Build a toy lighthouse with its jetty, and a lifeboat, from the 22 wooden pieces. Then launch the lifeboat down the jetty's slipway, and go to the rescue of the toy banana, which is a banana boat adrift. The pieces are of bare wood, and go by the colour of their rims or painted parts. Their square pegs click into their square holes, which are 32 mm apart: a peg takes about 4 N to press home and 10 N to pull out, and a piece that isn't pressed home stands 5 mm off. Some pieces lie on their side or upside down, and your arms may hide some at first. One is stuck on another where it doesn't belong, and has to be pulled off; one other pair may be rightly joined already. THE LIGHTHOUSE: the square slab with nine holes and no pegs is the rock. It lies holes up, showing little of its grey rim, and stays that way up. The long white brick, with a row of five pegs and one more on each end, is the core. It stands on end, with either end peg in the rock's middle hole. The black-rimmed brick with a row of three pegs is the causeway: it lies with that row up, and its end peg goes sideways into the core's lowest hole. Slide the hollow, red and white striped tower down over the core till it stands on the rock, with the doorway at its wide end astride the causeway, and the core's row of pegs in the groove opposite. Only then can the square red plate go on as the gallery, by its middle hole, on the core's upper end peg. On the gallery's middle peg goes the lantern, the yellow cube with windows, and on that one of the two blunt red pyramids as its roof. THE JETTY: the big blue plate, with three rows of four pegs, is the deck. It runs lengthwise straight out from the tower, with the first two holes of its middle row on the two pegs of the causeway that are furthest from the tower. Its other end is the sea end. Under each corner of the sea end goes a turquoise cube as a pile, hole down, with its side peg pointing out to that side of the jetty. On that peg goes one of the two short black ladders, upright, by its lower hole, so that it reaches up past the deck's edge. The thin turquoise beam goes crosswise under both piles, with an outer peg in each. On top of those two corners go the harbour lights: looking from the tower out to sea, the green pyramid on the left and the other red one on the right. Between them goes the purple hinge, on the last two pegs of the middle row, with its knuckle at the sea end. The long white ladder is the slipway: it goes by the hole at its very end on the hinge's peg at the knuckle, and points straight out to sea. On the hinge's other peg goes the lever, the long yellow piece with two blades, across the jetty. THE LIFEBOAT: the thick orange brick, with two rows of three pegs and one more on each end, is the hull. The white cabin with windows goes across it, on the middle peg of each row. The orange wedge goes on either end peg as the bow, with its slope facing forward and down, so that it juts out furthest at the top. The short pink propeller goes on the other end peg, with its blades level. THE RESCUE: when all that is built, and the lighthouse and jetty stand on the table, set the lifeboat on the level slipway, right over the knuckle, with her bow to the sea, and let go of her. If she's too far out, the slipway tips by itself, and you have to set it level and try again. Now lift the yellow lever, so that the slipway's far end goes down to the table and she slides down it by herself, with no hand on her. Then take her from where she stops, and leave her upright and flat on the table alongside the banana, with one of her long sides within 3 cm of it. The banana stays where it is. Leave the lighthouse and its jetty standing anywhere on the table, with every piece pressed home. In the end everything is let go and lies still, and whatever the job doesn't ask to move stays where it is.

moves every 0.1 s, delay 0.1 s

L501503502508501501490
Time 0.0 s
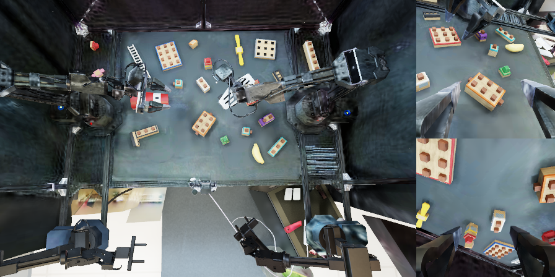C579 R521729352477589539427511432065 L468711327593536489500472404064

L503506504515502503490
L503507504520503504494
L504505504521503504500
L504501504521504503500
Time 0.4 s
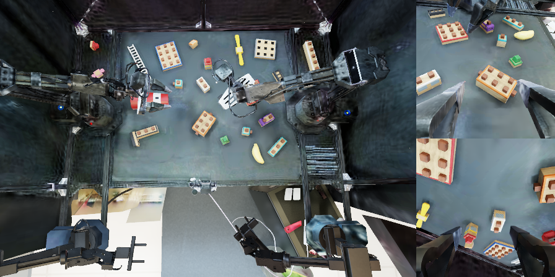C579 R521729352477589539427511432065 L467717329590543494497492400055

L504501504520504503500
L503501504520504504500
L503503503520505504500
L503502502519506504500
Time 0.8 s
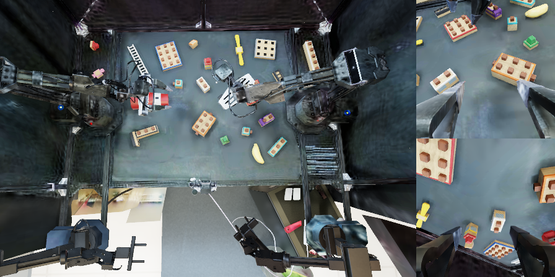C579 R521729352477589539427511432065 L466721332586551500491516402055

L502502502519506505500
L501503501519507506500
L501502499518508506500
L501503500516508507500
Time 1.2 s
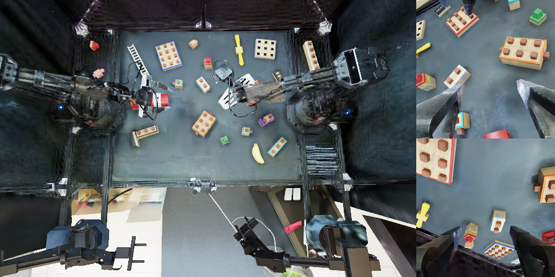C579 R521729352477589539427511432065 L465725334582557506479539410055

L500503499515508507500
L500503498514507507500
L500503498514508507500
L499503497515510507500
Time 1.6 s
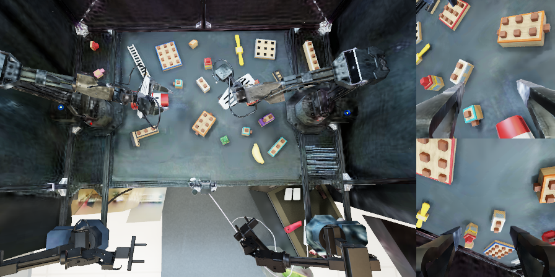C579 R521729352477589539427511432065 L462729335576565509465553423055

L499502497514510507500
L498503495514510507500
L498503495514511507500
L497503495514512507500
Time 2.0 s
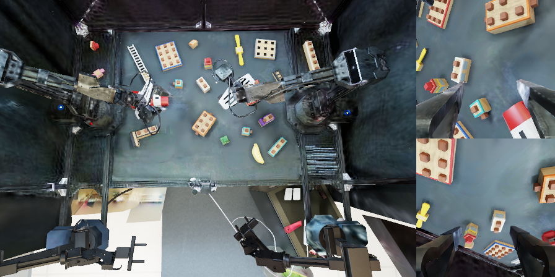C579 R521729352477589539427511432065 L459733336569571512448561440055

L498502495513512507500
L498500494511512506500
L498501494509510506500
L499499495507508505500
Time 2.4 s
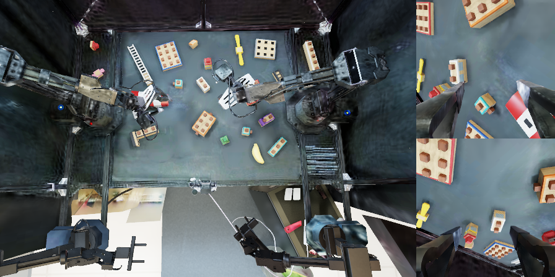C579 R521729352477589539427511432065 L456735336563577513433562459055

L499498495506508504500
L499499495506508504500
L500498494507508504500
L501497495505506502500
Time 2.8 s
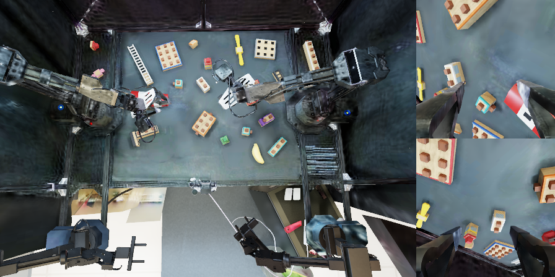C579 R521729352477589539427511432065 L454736336558580514425559471055

L502497497502503501500
L504495498
L504494499
L504493499
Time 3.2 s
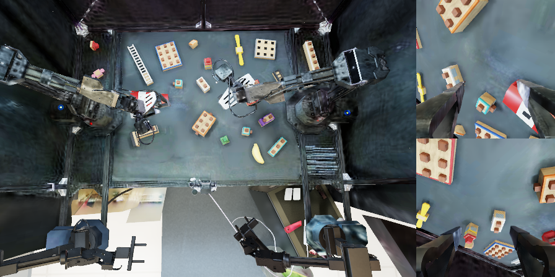C579 R521729352477589539427511432065 L454737335557581514423558475055

L505493499
L504494499
L504493499
L504493500
L504494500
L504494500
L504493499
L504493499
L505492499
L504493499
L504493499
L504493499
L504493500
L504493499
L503494498503506500500
L503493496507511501500
L498497495509514504500
L496499493509514506500
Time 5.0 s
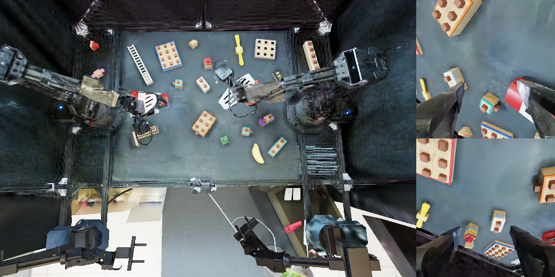C579 R521729352477589539427511432065 L453737335555582514418557488055

L494501490508515508500
L493503489508515509500
L493502489507516508500
L493502489507516508500
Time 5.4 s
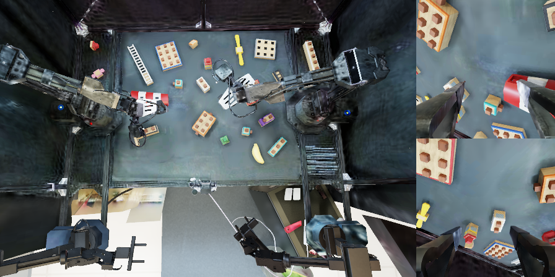C579 R521729352477589539427511432065 L450738334547587513412546511055

L493501489507516508500
L493500489506516507500
L492501488506517507500
L491501489505517508500
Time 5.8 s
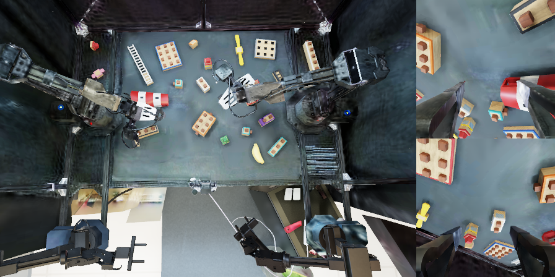C579 R521729352477589539427511432065 L447740331540591512412534534055

L490501488505518508500
L490501488505518508500
L490501488504518508500
L489501487504518508500
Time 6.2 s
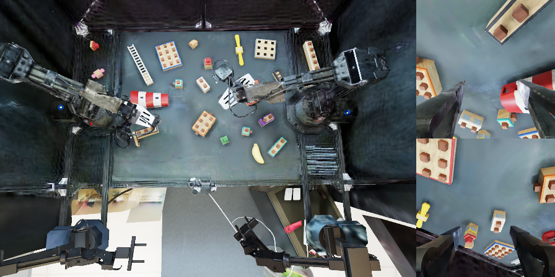C579 R521729352477589539427511432065 L443741328532594510420521555055

L489500488503518508500
L488500487503518508500
L488499488502518508500
L488499487501519508500
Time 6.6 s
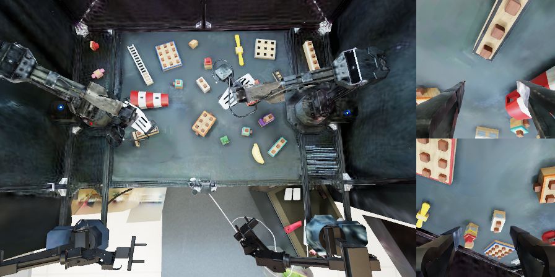C579 R521729352477589539427511432065 L439742325523597508432510573055

L486499487501519508500
L487498487501519508500
L486498488500519508500
L487498487500519508500
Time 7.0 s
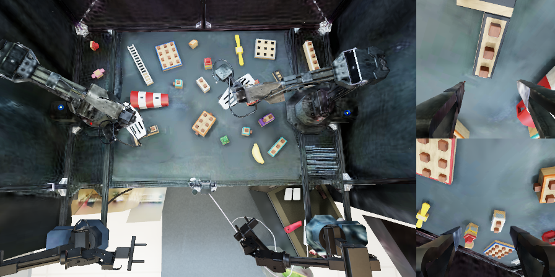C579 R521729352477589539427511432065 L435743321514599505452502587055

L491498492500512505500
L495502494499507503500
L497504496499505502500
L497507497499504502500
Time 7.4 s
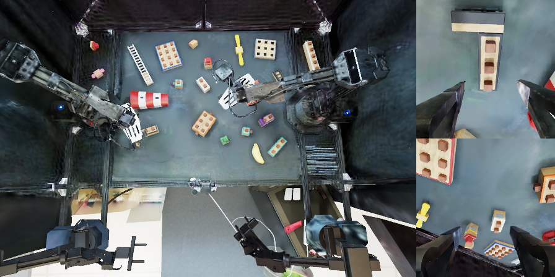C579 R521729352477589539427511432065 L433744318509600503463500593055

L496508498500504502500
L495508498500503502500
L494508498500503502500
L494508498500504503500
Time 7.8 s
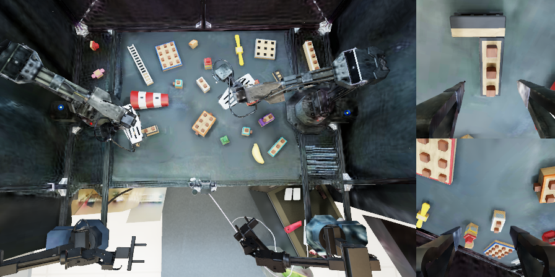C579 R521729352477589539427511432065 L433746318507600503466500594055

L495506499500503502500
L495504499
L497501500
L497501499
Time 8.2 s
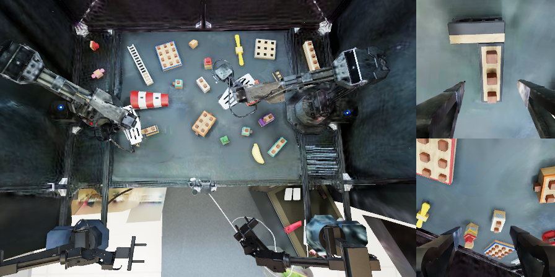C579 R521729352477589539427511432065 L432748318506600503468499595055

L498500499
L497501500
L497501500
L497501500
L497501500
L497500500
L498500499
L498500500
L497501500
hold
L497500500
L498500500
L497500500
L497501500
hold
L497501500
hold
L497500500
hold
L498500499
L497500499
hold
L497511501
L496521503500500502500
L496524504
L497516503
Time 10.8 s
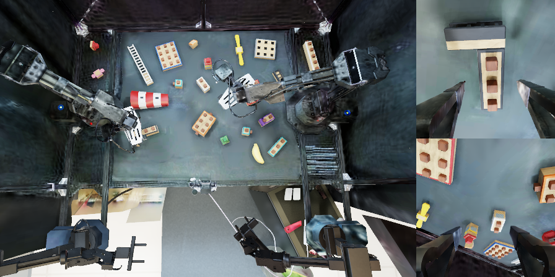C579 R521729352477589539427511432065 L432753318505600503469499595055

L498513503
L498513503
L499512503
L499510502
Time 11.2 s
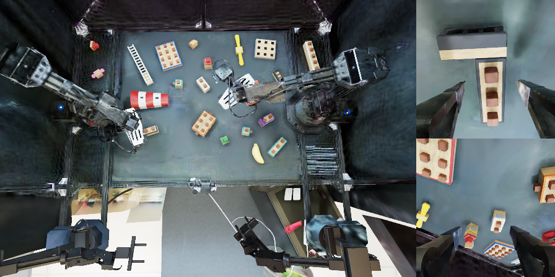C579 R521729352477589539427511432065 L432757318505600503469499595055

L498508502
L498508503
L497508502
L498509501
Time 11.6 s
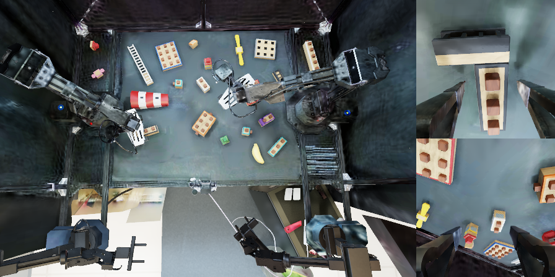C579 R521729352477589539427511432065 L432760318505600503469499595055

L497507503
L498504502
L498502502
L498501502500499501465
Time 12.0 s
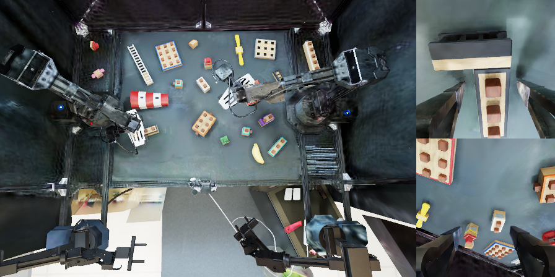C579 R521729352477589539427511432065 L432762318505600503469499595055

L498500502500499501465
L498500502500499501478
L498500502500499501490
L498500502500499501490
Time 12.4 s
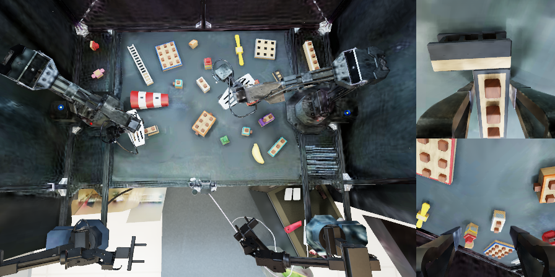C579 R521729352477589539427511432065 L432762318505600503469499595031

L498500502500499501490
L498500502
L498500502
L498500502
L499500502
L499500502
L498500502
L498500502
hold
L498501503
L499500502
L499500501
L498500501
L498500502
R500497485494497504489 L498500502
R501493469489494508489 L498500502
R502494473490495507493 L498500502
R502492469489495508500 L498500502
R503491465487494510500
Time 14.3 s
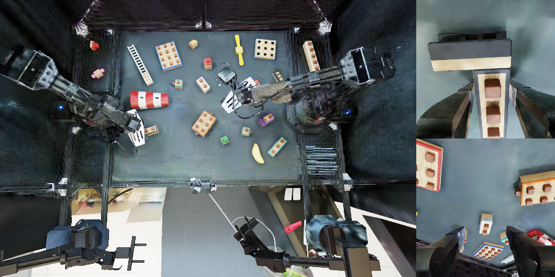C579 R521728343468591527430497429054 L431762318505600503469499595031

R504487460485493512500 L498500502
R504485457484493512500 L498500502
R502485457483493512500 L501486500499499499490
R502484458483493512500 L503472500
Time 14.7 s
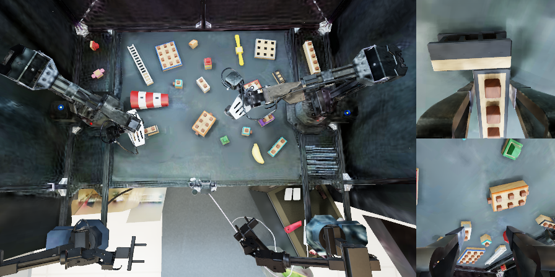C579 R521723329454588507438473426054 L431761318504600503469498595031

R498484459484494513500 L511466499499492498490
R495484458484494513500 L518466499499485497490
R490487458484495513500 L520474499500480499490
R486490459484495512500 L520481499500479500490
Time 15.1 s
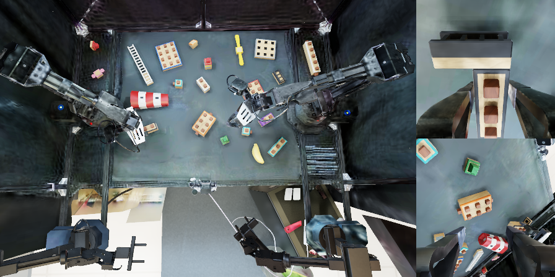C579 R519718315441580487448450431054 L433752319504600504455498589026

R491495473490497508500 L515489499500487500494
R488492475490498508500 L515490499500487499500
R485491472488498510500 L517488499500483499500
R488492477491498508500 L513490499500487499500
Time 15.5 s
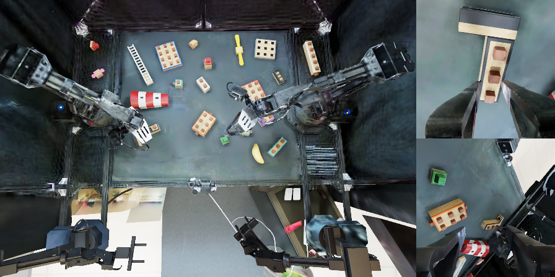C579 R515713304433569474457434438054 L436749319502600506439497579020

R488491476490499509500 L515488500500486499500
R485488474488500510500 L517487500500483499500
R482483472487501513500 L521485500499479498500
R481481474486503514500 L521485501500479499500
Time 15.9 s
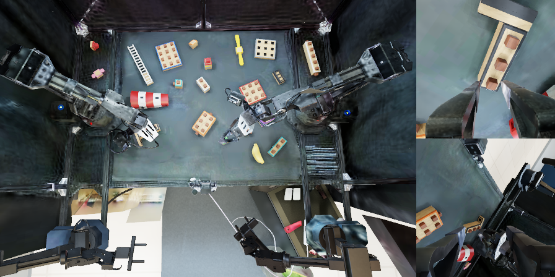C579 R509708296425556465466421449054 L439746319501600507424496565020

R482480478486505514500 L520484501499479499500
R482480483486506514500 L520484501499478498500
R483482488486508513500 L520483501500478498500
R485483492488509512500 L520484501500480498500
